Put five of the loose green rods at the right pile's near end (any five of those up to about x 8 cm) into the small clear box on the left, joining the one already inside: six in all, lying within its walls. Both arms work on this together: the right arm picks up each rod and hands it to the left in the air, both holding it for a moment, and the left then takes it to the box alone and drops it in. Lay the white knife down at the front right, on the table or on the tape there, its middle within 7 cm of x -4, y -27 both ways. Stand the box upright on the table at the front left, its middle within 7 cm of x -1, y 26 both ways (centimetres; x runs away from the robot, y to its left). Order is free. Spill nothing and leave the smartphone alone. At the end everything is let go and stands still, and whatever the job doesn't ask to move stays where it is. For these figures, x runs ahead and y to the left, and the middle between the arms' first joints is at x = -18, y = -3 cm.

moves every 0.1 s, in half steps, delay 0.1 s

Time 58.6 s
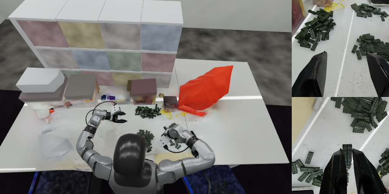C556 R528740336466593512436468570011e570682295 L474732365586549513523485404052e423708314

R425408538518468533490 L581438452496540478500
R425408538518468533490 L581438452496538478500
R427406537518470533490 L581438452497538480500
R429404537518470533490 L579438452497540480500
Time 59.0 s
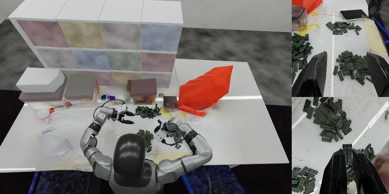C556 R516726342449585512431451553011e568682300 L488722357592538492499482402052e428707318

R434412533518470533490 L569444457497540480500
R440418530518468533490 L559450462494540478500
R463442519514480523490 L533470480495524486500
R481460509509490513490 L513484491497512492500
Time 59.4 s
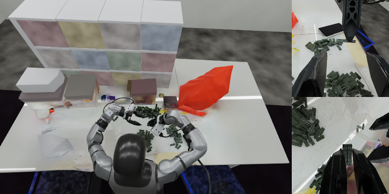C556 R506715347434575509432436537011e564684307 L500713350591527470474482405052e435706324

R492474505505498508490 L502492498
R492476503502498506490 L502492500
R492476503502498506490 L504492500
R490478503505498508490 L504492500
